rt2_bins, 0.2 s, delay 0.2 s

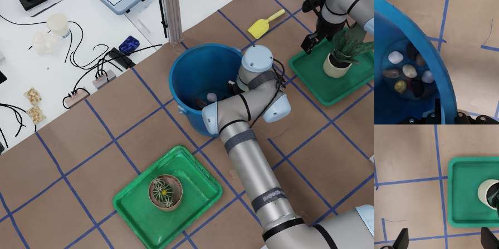R 505 -239 326, 2 -1 -100, -9 -100 1, 88. L 520 84 279, 9 1 -100, -98 -17 -9, 12. Camera 158 520 1454, 32 -20 -93, -61 -79 -4

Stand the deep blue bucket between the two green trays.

0 128 128 128 128 128 128 0 119 125 128 128 128 122 254
